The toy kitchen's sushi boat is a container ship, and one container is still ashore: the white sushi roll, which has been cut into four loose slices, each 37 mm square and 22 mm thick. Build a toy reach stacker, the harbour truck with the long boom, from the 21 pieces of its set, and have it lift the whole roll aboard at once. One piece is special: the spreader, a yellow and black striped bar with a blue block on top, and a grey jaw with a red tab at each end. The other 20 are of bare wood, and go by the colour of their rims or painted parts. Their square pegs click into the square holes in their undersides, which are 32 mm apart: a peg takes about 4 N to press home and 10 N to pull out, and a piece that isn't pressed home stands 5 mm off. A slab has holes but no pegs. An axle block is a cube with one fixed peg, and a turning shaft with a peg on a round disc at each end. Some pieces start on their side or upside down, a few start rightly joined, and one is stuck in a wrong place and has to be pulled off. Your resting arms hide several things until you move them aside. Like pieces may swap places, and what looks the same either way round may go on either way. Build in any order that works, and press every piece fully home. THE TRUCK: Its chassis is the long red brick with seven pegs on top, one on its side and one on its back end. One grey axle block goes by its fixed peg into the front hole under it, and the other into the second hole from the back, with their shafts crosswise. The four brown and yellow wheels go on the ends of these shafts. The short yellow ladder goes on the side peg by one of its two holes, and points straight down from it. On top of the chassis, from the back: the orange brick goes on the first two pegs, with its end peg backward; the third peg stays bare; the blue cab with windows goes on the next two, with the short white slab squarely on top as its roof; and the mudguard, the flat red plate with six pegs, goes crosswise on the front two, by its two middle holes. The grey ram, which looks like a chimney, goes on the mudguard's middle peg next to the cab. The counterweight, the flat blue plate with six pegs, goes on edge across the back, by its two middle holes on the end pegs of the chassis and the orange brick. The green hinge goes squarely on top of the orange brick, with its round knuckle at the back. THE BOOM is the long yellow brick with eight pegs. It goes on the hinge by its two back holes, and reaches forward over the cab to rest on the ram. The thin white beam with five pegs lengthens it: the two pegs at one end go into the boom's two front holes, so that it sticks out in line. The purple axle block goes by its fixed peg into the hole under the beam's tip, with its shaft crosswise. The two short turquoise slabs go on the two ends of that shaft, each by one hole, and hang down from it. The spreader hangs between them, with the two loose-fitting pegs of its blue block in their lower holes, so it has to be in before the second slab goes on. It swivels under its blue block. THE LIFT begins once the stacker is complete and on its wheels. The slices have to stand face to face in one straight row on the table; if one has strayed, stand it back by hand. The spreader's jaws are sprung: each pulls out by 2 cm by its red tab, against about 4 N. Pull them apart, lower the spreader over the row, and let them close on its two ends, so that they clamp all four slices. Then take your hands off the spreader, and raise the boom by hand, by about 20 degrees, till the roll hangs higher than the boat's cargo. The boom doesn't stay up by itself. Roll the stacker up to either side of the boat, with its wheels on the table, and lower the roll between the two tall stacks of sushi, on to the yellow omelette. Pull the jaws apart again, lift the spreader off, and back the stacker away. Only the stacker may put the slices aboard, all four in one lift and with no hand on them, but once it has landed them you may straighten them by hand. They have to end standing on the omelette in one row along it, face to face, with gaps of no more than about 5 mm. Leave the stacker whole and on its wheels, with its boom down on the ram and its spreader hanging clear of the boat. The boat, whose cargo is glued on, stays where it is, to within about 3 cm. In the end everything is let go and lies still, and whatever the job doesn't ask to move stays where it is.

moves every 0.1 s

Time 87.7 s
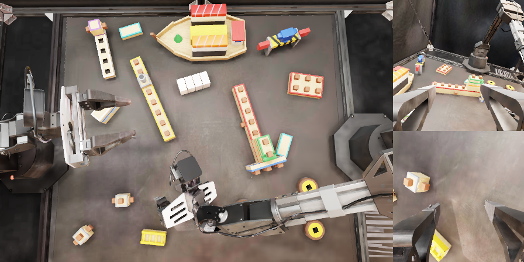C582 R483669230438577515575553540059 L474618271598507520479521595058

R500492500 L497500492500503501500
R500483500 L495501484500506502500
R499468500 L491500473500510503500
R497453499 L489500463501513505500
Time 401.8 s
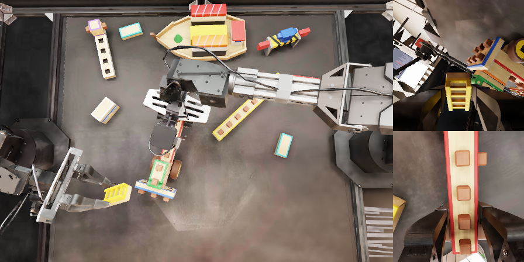C582 R491667275494597475404501527031 L459640232583546469496449414031

L500503497
L500502498
L500502498
L500502498
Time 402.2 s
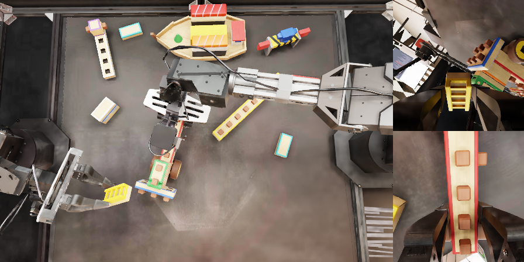C582 R491667275494597475404501527031 L459640232583546468496449414031

L500502498
L500502498
L500502498
L500502500497498502490
L501502502493496503490
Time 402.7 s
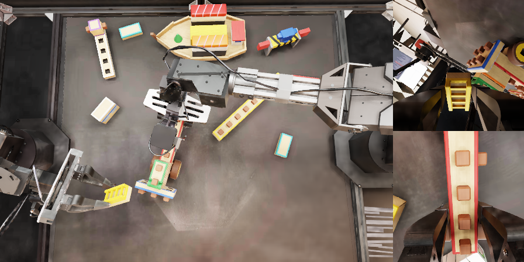C582 R491667275494597475404501527031 L458641231582547468497447415031

L501501503490494504490
L501501505489494505490
L501501506489493505490
L501501507489493506490
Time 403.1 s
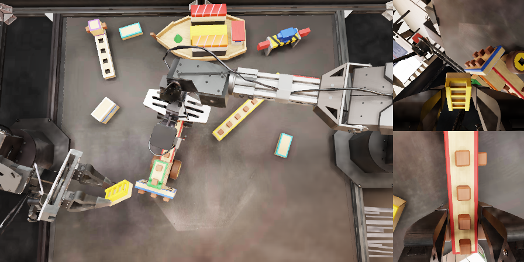C582 R491667275494597475404501527031 L459641232582547467506436423031

L500501506487492507490
L501502508485491508490
L501502509484491508490
L502501509483490507490
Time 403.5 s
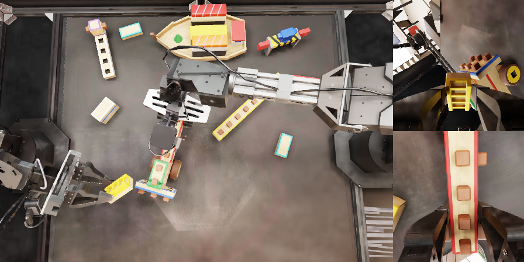C582 R491667275494597475404501527031 L459642234581548466520424438031

L502500508482489507490
L501500508481489508490
L501501507481489508490
L502501509482489508490
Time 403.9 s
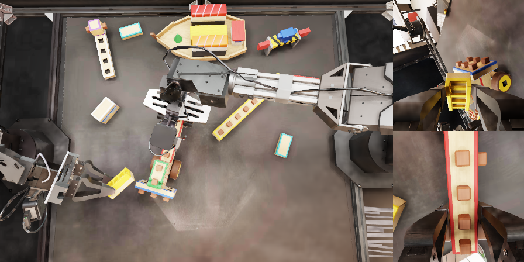C582 R491667275494597475404501527031 L459642236581548466533415460031

L502501508482489508490
L502501508481489508490
L502502508481489508490
L502502508481489508490
